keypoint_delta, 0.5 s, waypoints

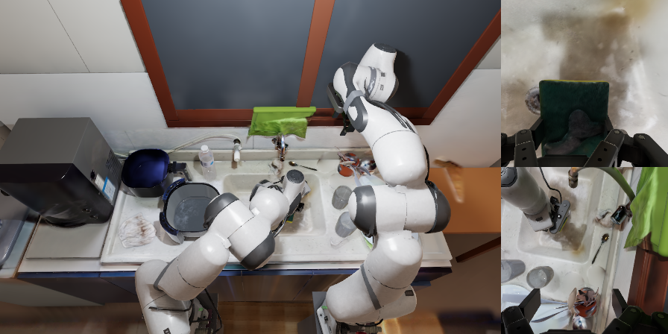R 344 877 754, -16 99 -3, -18 0 98, 88. L 172 1299 582, 2 100 5, 96 0 -28, 70. Camera 1277, 0 84 54, 100 0 0

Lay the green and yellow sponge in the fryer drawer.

R500500500499500504501500495 L459419480460501517538500492
